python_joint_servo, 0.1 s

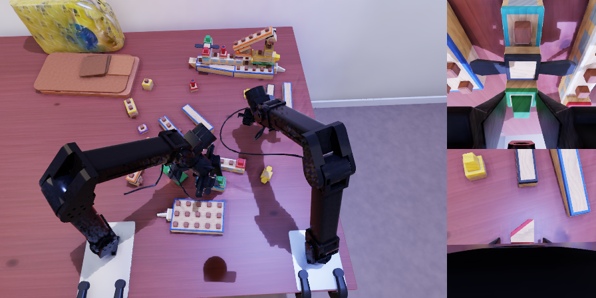R joints 23 116 80 -29 17 31, 446 -162 30, 49 -10 -87, -20 -98 1, 60. L joints -48 100 62 -34 25 -132, 199 -14 63, -9 -49 -86, 99 -17 -1, 31. Camera -110 -43 851, 47 2 -88, 4 -100 0
right.servo_j([0.409, 2.023, 1.388, -0.500, 0.298, 0.547])
right.gripper.move(0.060)
left.servo_j([-0.833, 1.737, 1.089, -0.591, 0.440, -2.298])
left.gripper.move(0.031)

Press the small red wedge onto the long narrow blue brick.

right.servo_j([0.403, 2.035, 1.393, -0.493, 0.295, 0.541])
right.gripper.move(0.061)
left.servo_j([-0.834, 1.750, 1.080, -0.569, 0.440, -2.297])
left.gripper.move(0.000)
